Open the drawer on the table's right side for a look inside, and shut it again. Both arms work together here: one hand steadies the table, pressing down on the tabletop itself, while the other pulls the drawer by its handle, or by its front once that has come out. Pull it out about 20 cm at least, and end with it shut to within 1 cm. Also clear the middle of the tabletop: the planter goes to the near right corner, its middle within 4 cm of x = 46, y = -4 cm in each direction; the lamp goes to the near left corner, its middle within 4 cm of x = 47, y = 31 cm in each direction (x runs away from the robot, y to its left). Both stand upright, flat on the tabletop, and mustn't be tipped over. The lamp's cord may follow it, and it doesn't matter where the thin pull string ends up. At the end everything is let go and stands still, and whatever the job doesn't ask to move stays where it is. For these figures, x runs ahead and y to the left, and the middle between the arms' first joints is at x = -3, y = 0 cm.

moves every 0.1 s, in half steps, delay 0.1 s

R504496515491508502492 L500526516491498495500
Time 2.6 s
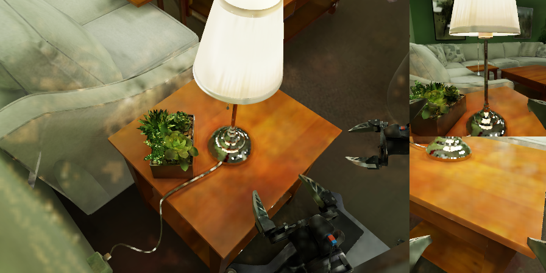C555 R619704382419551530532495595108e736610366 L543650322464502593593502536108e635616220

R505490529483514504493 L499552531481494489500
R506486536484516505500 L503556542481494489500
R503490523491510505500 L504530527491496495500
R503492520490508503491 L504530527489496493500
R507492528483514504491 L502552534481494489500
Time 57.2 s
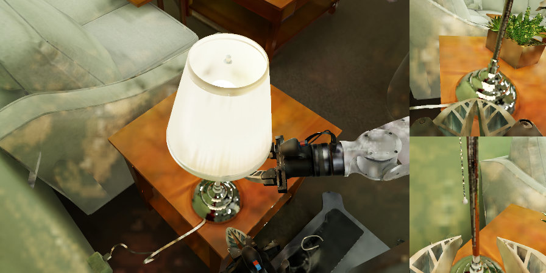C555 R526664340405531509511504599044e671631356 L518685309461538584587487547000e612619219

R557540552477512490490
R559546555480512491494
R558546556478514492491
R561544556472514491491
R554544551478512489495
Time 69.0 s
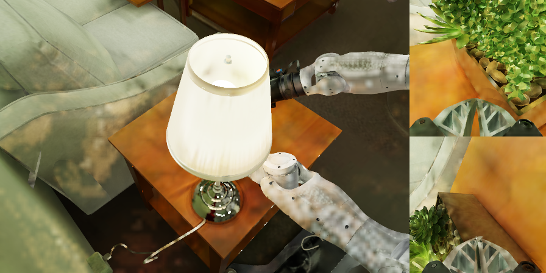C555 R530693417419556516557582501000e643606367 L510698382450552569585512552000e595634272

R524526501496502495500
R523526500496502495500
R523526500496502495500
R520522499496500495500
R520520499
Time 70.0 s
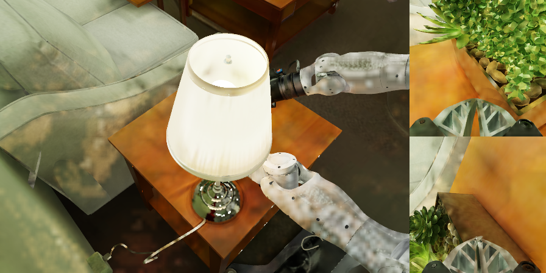C555 R530693417419556516557582501000e643606367 L510698382450552569585512552000e595634272

R524528501496502495500
R524526501496502495500
R523526500496500495500
R523524500495500497500
R520522499
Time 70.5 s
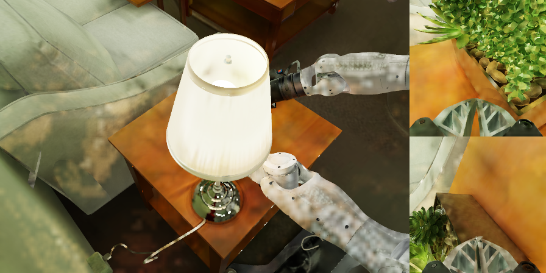C555 R530693417419556516557582501000e643606367 L510698382450552569585512552000e595634272

R524526501496502495500
R524528501496502495500
R523526500496502495500
R523526500496500495500
R522524498495500497500
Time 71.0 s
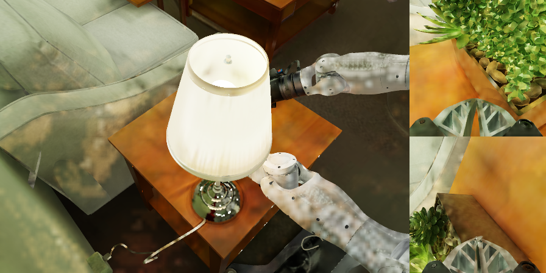C555 R530693417419556516557582501000e643607367 L510698382450552569585512552000e595634272

R522524498495500497500
R523526500496502495500
R524526501496502495500
R523526500496502495500
R520524499496502495500
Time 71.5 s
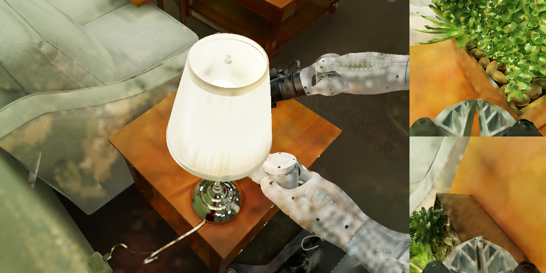C555 R530693417419557516557582501000e643606367 L510698382450552569585512552000e595634272

R519520498
R520520499
R521524501496500495500e521522504
R521524501e527530504
R524526501
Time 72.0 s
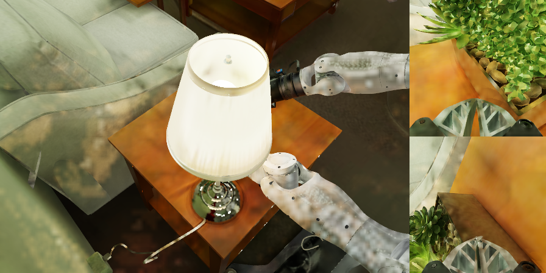C555 R530693417419556516557582501000e642605367 L510698382450552569585512552000e595634272

R523526500495500497500
R524526498496500495500
R524528501496502495500
R524526501496502495500
R523526500496500495500
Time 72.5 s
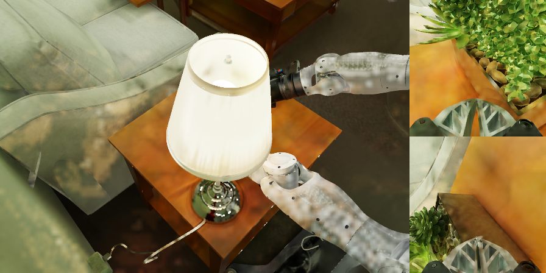C555 R530693417419556516557582501000e643606367 L510698382450552569585512552000e595634272

R522522498496500495500
R520522499495500497500
R520524499496502495500e511510501
R522524498496502495500
R524526498496500495500
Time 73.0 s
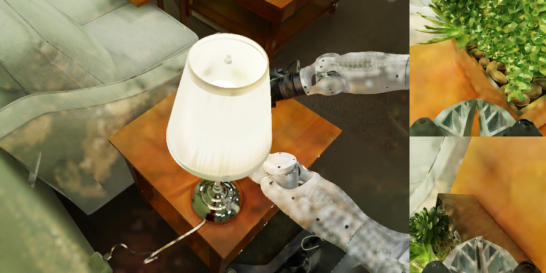C555 R530693417419556516557582501000e643606367 L510698382450552569585512552000e595634272

R520524499e515516503
R520524499496500495500e520520502
R523526500495502497500
R524526501495502497500
R524526501496502495500
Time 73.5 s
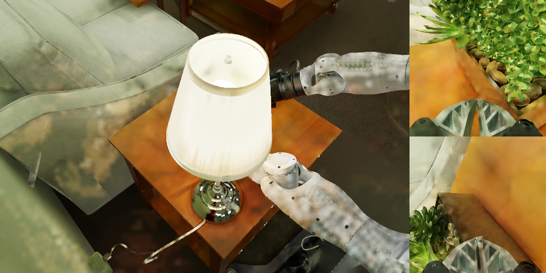C555 R530693417419556516557582501000e643606367 L510698382450552569585512552000e595634272

R524526501496502495500
R523524500496500495500
R519520498e511512501
R520522499e514514502
R520522499e514516502
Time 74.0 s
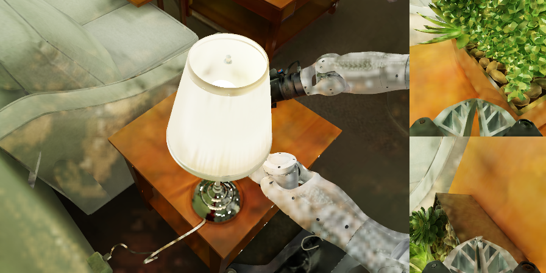C555 R530693417419557516557582501000e643606367 L510698382450552569585512552000e595634272

R520524499495502497500e514514502
R523528500495502497500e514514502
R524526501495502497500
R524526501496502495500
R524526501496500495500
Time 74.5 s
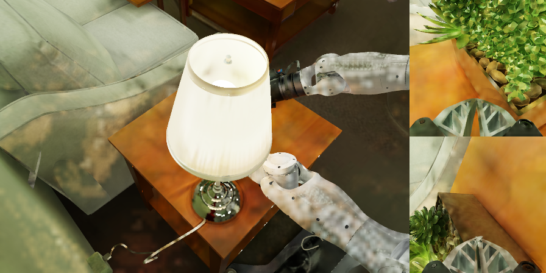C555 R530693417419556516557582501000e643606367 L510698382450552569585512552000e595634272

R523524500496500495500
R521524501
R521524501496502495500
R521524501496502495500
R523526500496500495500
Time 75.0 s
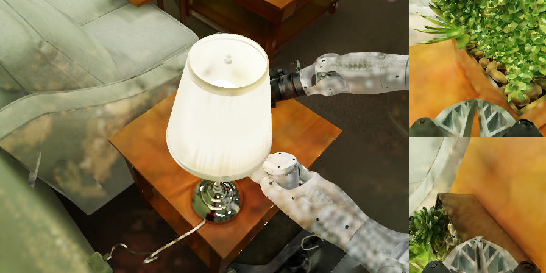C555 R530693417419556516557582501000e643606367 L510698382450552569585512552000e595634272

R522524498
R520524499
R524526501496502495500
R524526501496502495500
R516518500
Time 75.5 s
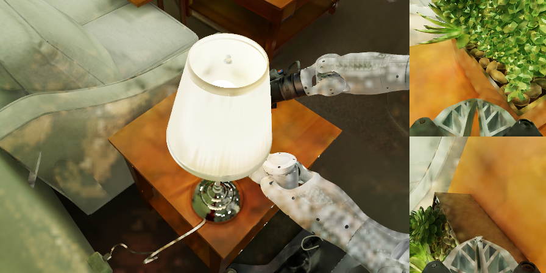C555 R531694417419557516558582500000e643606367 L510698382450552569585512552000e595634272

R510512500
R514522492495504497500 L499502506503508497500
R519532485492506496500 L500502510505514496500
R519532482492508496500 L493500508503512497500
R515524490495506497500 L498500507502508499500
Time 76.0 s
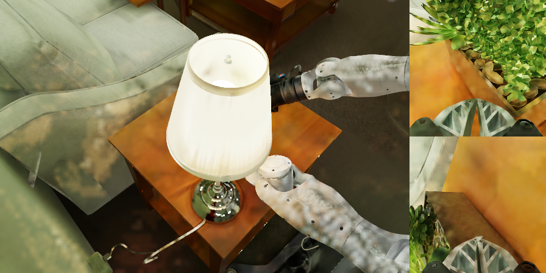C555 R532697415420558517559581497000e641604366 L510698384456551573588509547000e592634272

R507516489 L501500507502510499500
R504512489 L505500509502512496500
R506514488 L498498504502508499500
R507512489 L499498506
R505512491 L506502508
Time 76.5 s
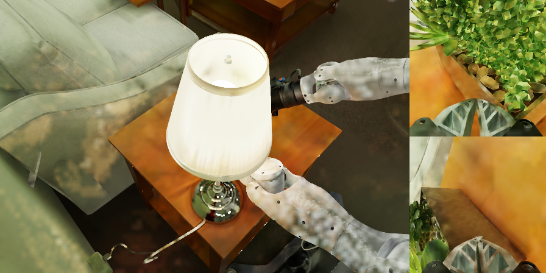C555 R532698413421559517559581496000e639603365 L511698385462551577591507540000e589632272

R505512491 L503500507
R505512491 L505500509
R506514488 L506500511
R508514491 L508498509
R508512491 L508498509
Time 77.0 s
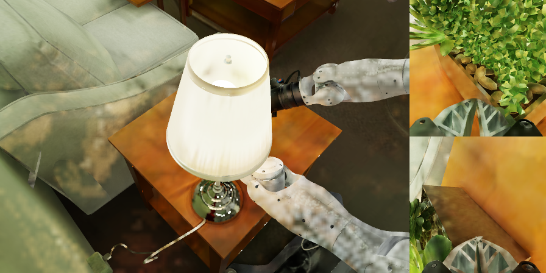C555 R531698412421559518559581496000e638602364 L511698386462551577591507540000e589632273

R508512491 L508498509
R508512491 L508498509
R508512491 L509498508
R508512491 L509498508
R508512491 L508498507
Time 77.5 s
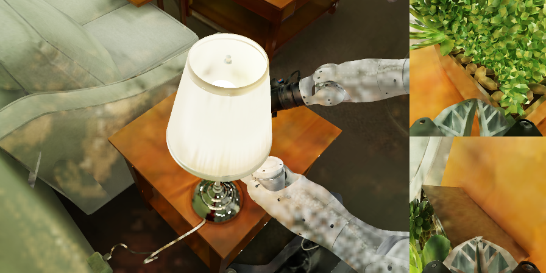C555 R531698412421559518559580496000e638602364 L511698386462551577591508540000e589632273

R508512491 L508498507
R508512491 L508498507
R505512491 L508498507
R505510491 L505498506
R507510489 L505498506
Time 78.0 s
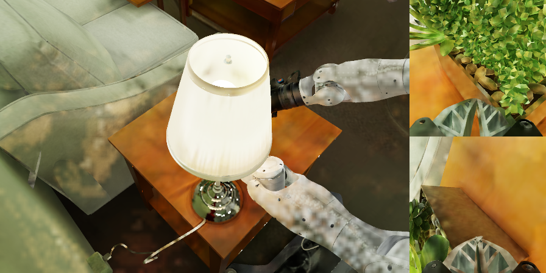C555 R531698412422559518560580496000e638602364 L511698386462551577591508540000e589632273

R507510489 L505498506
R506510488 L504498505
R504510486 L504498505
R503510487 L503498503
R503510487 L503498503
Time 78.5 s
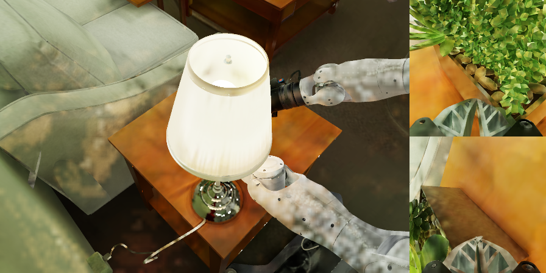C555 R531698412422559519560580496000e638602364 L511698387462551577591508540000e589632273

R504510486 L503498503
R504510486 L503498503
R504510486 L503498503
R504510486 L503498503
R504510486 L503498503
R504510486 L503498503
R503508485 L505498506
R503508485 L508498509
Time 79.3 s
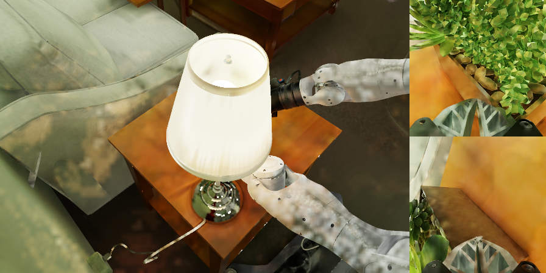C555 R531698412422559519559580495000e637602364 L511698387462551577591508540000e589632273

R505506483 L513498513
R506504482497496500500 L517498515
R518506481503490500500 L530498512500506497500
R527506476507486502500 L539498507500508497500
R538506474510484502500 L549498504502508499500
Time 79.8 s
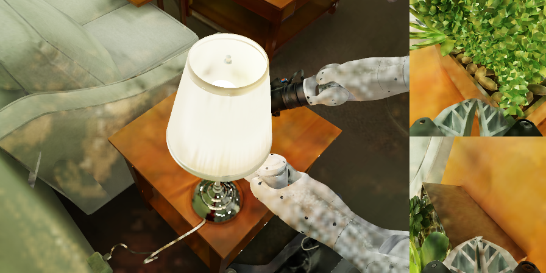C555 R534698413421558518559581499000e635598364 L514698387462551577591508540000e590633273

R541506472511482501500 L554498503502508499500
R527506476504488499500 L541500503500506497500
R521506475503490500500 L537500504500506497500
R523504474505488503500 L538500506502506496500
R522506477506488501500 L538500506503508497500
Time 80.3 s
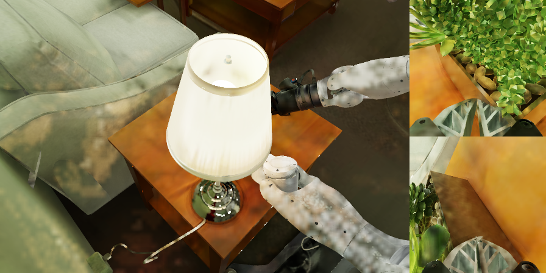C555 R543698411418555516557581513000e632594363 L521698387465552578593507537000e594634269

R517506479503490500500e499492506 L535500505502506499500
R514504479501492502500e502492509 L532500505500506497500
R512502480500496503500 L531500506500506497500
R511502481501494502500 L531500506500506497500
R508504481501494502500 L528500506500506497500
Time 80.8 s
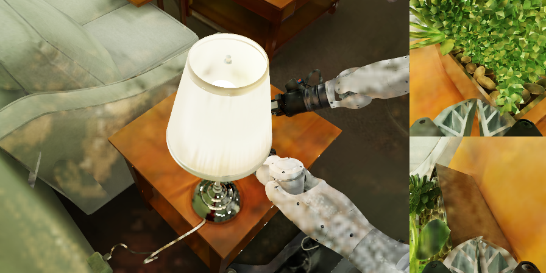C555 R548699410417554514556580521000e632592363 L526698386467552579594507535000e595635267

R508502481501494502500 L528500506502506499500
R504502479498494501500 L523500507
R498504478 L518500506
R497502480e502498506 L515500506
R497502480e502498506 L515500506
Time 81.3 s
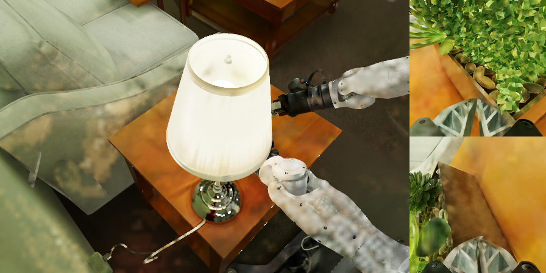C555 R550699410416553514555580524000e632592363 L528698386468552579594507534000e596635266

R495502481 L515500506
R495502481 L515500506
R495502481 L515500506
R495502481 L515500506
R495502481 L515500506
R495502481 L515500506
R495502481 L515500506
R495502481 L515500506
R495502481 L513500507
R495502481 L513500507
R498502478498496501500 L520500509
R501502476 L526500510
R514502473503490503500 L539500507502506496500
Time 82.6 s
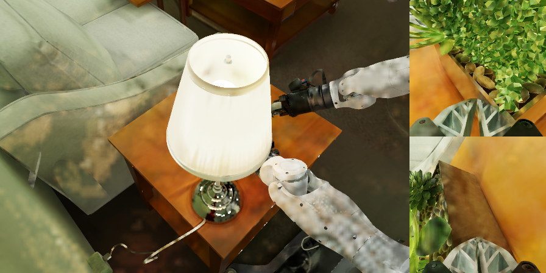C555 R551699410416553514555580525000e632592364 L528698386468552579594507534000e597635265

R526502472508486504500 L551500505502508496500
R543504471512482506500 L569500503502510496500
R553506467515480506500e506506508 L578500501501512494500
R562508465518478506500e510508512 L587500499501514494500
R565506469516480507500 L592500500502514496500
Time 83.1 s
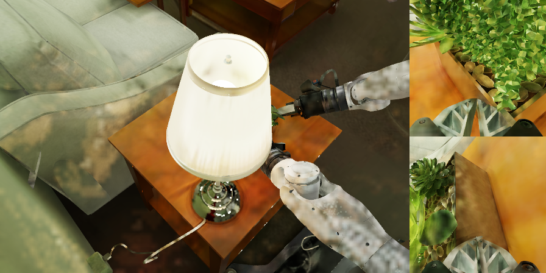C555 R561698407413548510547577543000e633593364 L538698384471552580595506530000e601636261

R566506467516478507500 L592500500502514496500
R566506465518478506500 L592500500502514493500
R566504465519478508500 L592498500502514493500
R568506463518478509500 L594498499502514496500
R568506463518478509500e529524523 L596498498502516496500
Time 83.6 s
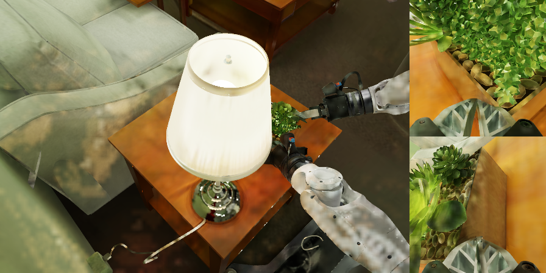C555 R579698404409541504534568565000e637597367 L555698382478553582597504523000e607636254

R566506465519478508500e533520528 L596498498501516494500
R562504468516482510500 L593498497502514493500
R555502469513484510500 L584498499502512493500
R539502469508486507500 L570500500502512496500
R529502472507488505500 L561498502502510496500
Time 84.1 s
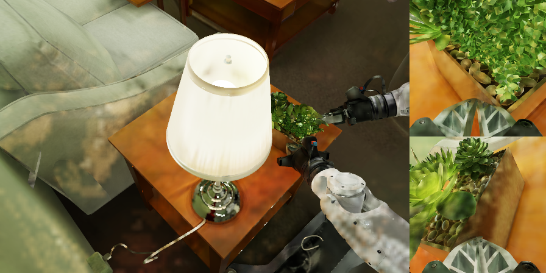C555 R595699400406535498519556580000e644602372 L570698380485553584599503516000e611635248

R524500473508488507500e526504523 L558498502502510496500
R521500475505490506500e528502529 L554498503502510496500
R514498479502492506500 L549498504501508494500
R509496480501492504500 L545498505501508494500
R508496478501492504500 L542498505502508496500
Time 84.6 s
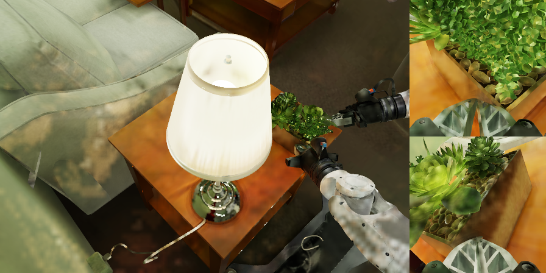C555 R602700399406532495513550585000e649604377 L576698379488553584599502513000e613634246

R507498477501492504500e519498518 L542498505502508496500
R507498477499492506500e522498521 L544498503502508496500
R508496478499494506500 L544498503502508496500
R504498479501494504500 L539498504502506496500
R498498478497494503500 L532498505502506496500
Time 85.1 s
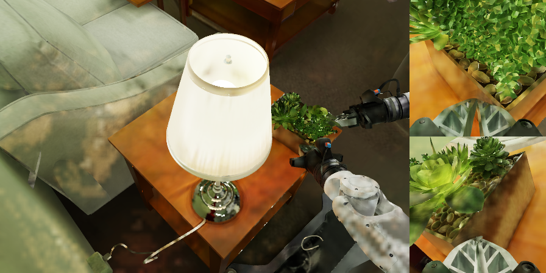C555 R605699398405531494510547588000e653604380 L579698378489553584599502511000e614634245

R495498478497494503500 L531498506502506496500
R494498479497496503500 L531498506502506496500
R494498479497496503500 L531498506502506496500
R495498478496496501500 L529498505502506496500
R495498478496496501500 L529498505502506496500
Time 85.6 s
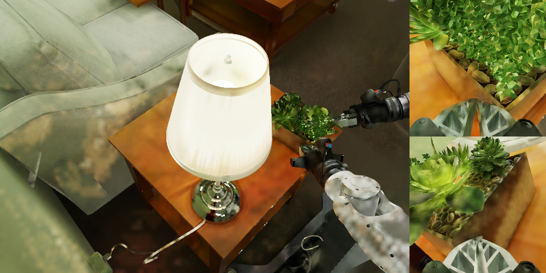C555 R605699398405530494510547588000e654604380 L580698378489553584599502511000e614634245

R492498478497494503500 L529498505502506496500
R492498478497494503500 L528498506502506496500
R492498478497494503500 L528498506502506496500
R492498478497494503500 L528498506502506496500
R492498478497494503500 L528498506502506496500
R492498478497494503500 L528498506502506496500
R492498478496496501500 L528498506502506496500
R499498486496496501500 L517498502502506496500
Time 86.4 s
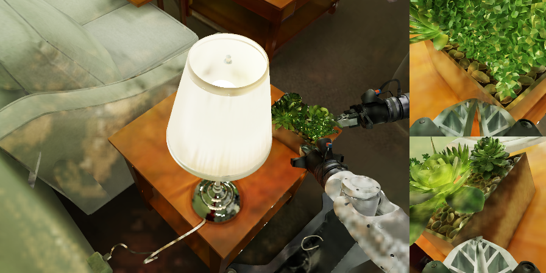C555 R605699398405530494509547588000e654604381 L580698378490553584599502511000e614634245

R507498492497494503500 L507498497502506496500
R514496502497494503500 L496492483
R519496511 L483488470
R533492528500502500514 L480478449498500501523
R545488543502504499507 L479474432497498503523
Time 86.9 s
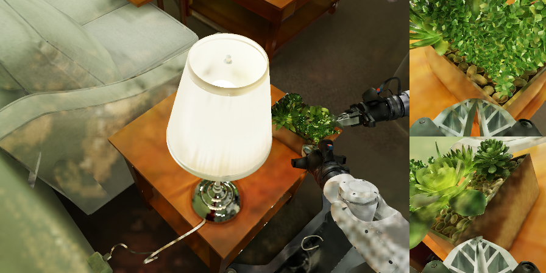C555 R607698398405529489505549587002e657603383 L581695375494551586600499507004e613633241

R537488542 L486482444498498501515
R536482548503504497528 L491482451496498501540
R544476552506502498531 L497472451496498501540
R537480550506504498518 L494478461498498501529
R534482545506506498540 L496482460498498501540
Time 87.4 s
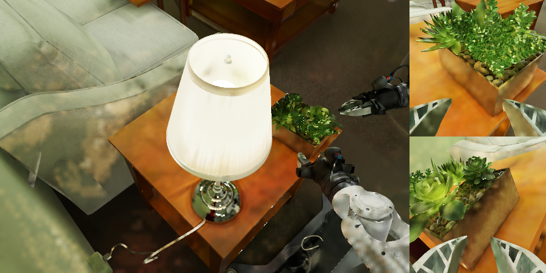C555 R616694408405530490505546589033e666599390 L580687364494552585600499508059e614627230

R533480541506504498538e537474527 L497478458498498501540
R537482542506504498523e543474527 L497478461497498503531
R523486535503506500505 L493492472496498501513
R518490526502504499537 L490502485
R520492522502502499537 L490506490
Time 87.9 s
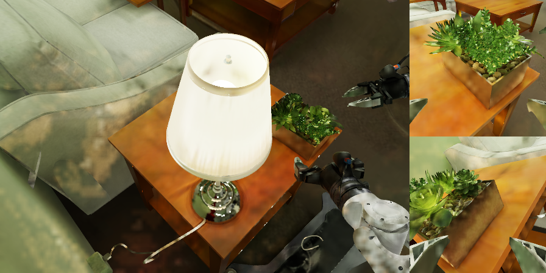C555 R621690416405531492507542590078e672594395 L582682358494552585600499508108e616623224

R523492522503502497523e534484516 L490506490
R522496518503502497506e538482516 L488508492
R514488527503508503500 L488508492
R512492518 L489506493
R514496514 L489506493
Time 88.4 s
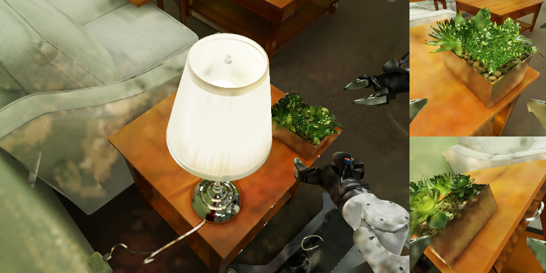C555 R624688419405532493507540591107e677591398 L582682358494552585600499508108e616623224

R517496515502502499500e529486510 L489506493
R516496513e532484511 L489506493
R511492520503506500500 L489506493
R508498509 L489506493
R508502504 L491504495
